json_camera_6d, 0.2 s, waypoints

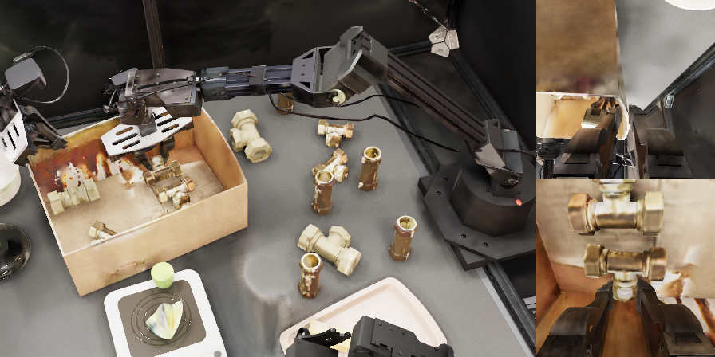R -197 -30 1311, -1 47 88, -89 41 -22, 18. L -342 -63 1213, 60 21 77, -47 -69 55, 6. Camera 1022, 0 -63 -77
{"right": {"position": [-0.197, -0.030, 1.311], "rotation": [0.465, 0.785, -0.409, -0.885, 0.409, -0.223], "gripper": 0.018}, "left": {"position": [-0.342, -0.063, 1.213], "rotation": [-0.647, 0.695, 0.314, -0.470, -0.688, 0.553], "gripper": 0.006}}

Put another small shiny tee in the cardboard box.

{"right": {"position": [-0.193, -0.032, 1.319], "rotation": [0.458, 0.789, -0.410, -0.889, 0.412, -0.201], "gripper": 0.000}, "left": {"position": [-0.345, -0.058, 1.216], "rotation": [-0.663, 0.687, 0.298, -0.466, -0.690, 0.554], "gripper": 0.000}}
